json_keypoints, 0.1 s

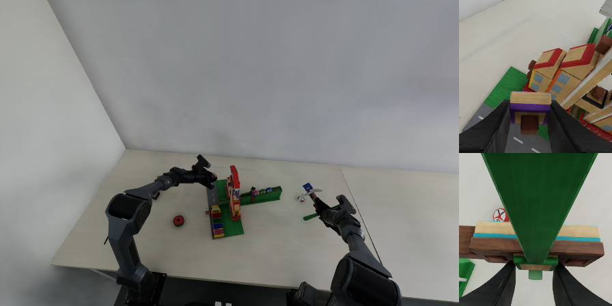R 317 -409 141, 53 -10 -84, -71 -60 -38, 30. L 441 103 167, 50 -60 -62, -73 -68 7, 31. Camera -93 -7 906, 69 4 -72, 10 -99 3
{"right": {"points": [253.4, -397.4, 242.3, 334.9, -394.4, 150.7, 299.2, -424.4, 131.8]}, "left": {"points": [380.6, 174.9, 241.2, 422.4, 85.5, 168.4, 459.2, 119.9, 164.8]}}

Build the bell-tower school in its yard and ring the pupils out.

{"right": {"points": [260.9, -397.7, 273.2, 343.7, -414.0, 187.4, 331.8, -428.7, 181.0]}, "left": {"points": [372.0, 173.9, 246.5, 412.8, 83.5, 178.3, 429.9, 93.7, 177.9]}}
